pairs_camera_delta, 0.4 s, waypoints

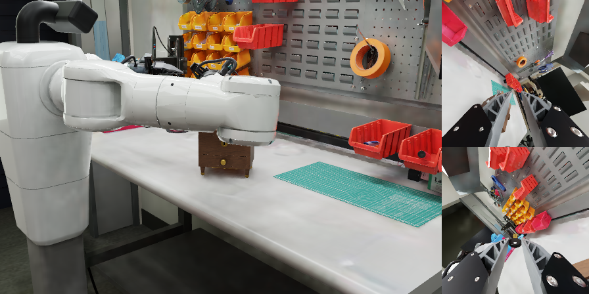R -30 -198 1377, -3 -31 95, 74 64 23, 23. L -129 -219 1467, 100 4 -9, -3 -70 -72, 18. Camera 471, 0 -96 -28

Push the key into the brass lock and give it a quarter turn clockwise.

R: position x=+5 y=+43 z=-34 rotation rx=-1.6 ry=+6.0 rz=-24.8 grip=-23 | L: position x=-18 y=+9 z=+21 rotation rx=+20.8 ry=+7.7 rz=+12.7 grip=+1
